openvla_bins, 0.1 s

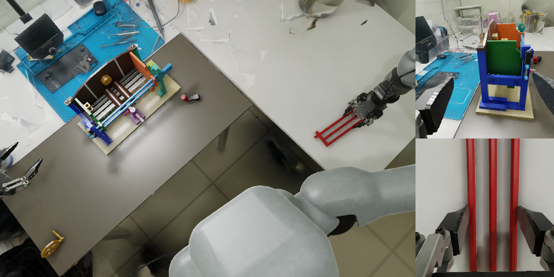R 485 -61 1116, -21 40 89, -57 -79 22, 51. L -482 36 883, 53 -75 39, 84 52 -15, 80. Camera 1074, 0 -26 -96

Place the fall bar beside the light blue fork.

127 124 118 128 128 128 26 139 127 131 132 124 137 127
